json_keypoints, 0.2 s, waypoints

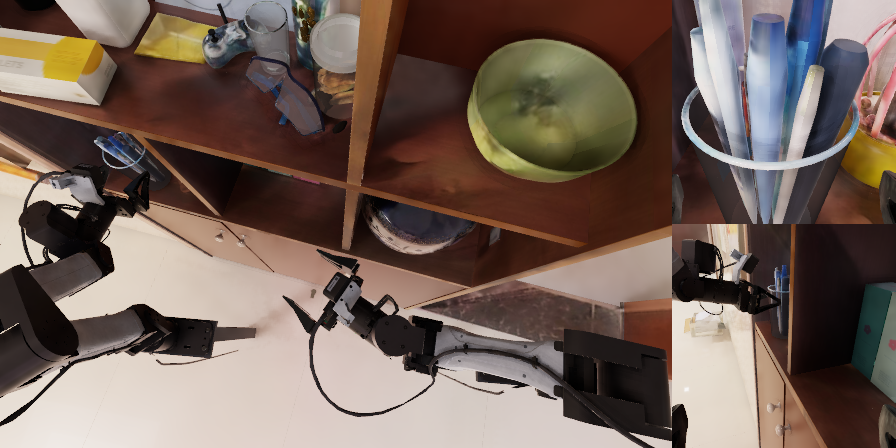R 127 82 186, 50 86 -2, 86 -50 2, 98. L 329 515 117, 97 -10 -21, -9 -99 6, 98. Camera 43 25 781, 30 2 -95, 8 -100 0
{"right": {"points": [66.4, -21.2, 189.1, 76.0, 112.0, 185.1, 177.7, 52.8, 187.6]}, "left": {"points": [212.8, 526.4, 142.6, 324.5, 456.5, 120.6, 334.5, 573.4, 113.6]}}

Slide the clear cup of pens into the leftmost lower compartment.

{"left": {"points": [178.3, 529.3, 159.0, 290.9, 460.5, 137.1, 300.0, 578.2, 132.9]}}
